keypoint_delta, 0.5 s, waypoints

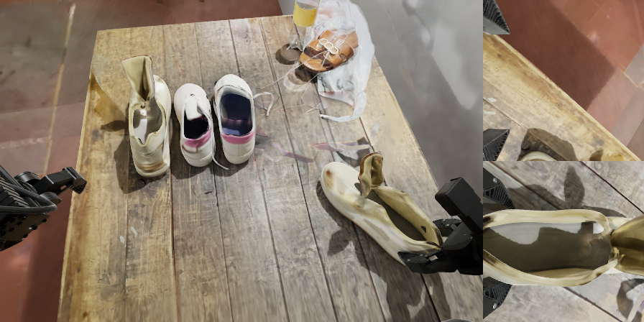R 358 667 159, -23 94 26, 75 0 66, 78. L -334 541 182, -25 94 23, 68 0 74, 108. Camera 714, 0 89 46, 100 0 0

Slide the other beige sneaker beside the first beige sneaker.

R500495501512499510486499487 L500500500500500500500500500
